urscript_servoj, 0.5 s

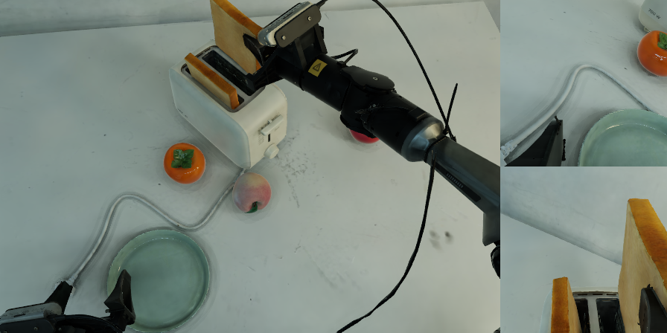R joints 27 104 -83 -67 -10 61, 491 -7 286, 79 57 -23, 59 -81 4, 13. L joints -6 2 -1 0 26 -20, 168 273 126, 90 -12 -41, 0 -95 30, 100. Camera 24 47 767, 45 -5 -89, -10 -99 0
servoj([0.4668, 1.8173, -1.4499, -1.1703, -0.1678, 1.0667]) # right
rq_move(221) # right
servoj([-0.1000, 0.0277, -0.0116, -0.0076, 0.4553, -0.3470]) # left
rq_move(0) # left

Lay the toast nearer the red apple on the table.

servoj([0.6612, 1.5739, -1.2636, -1.1212, 0.1981, 0.7693]) # right
rq_move(255) # right
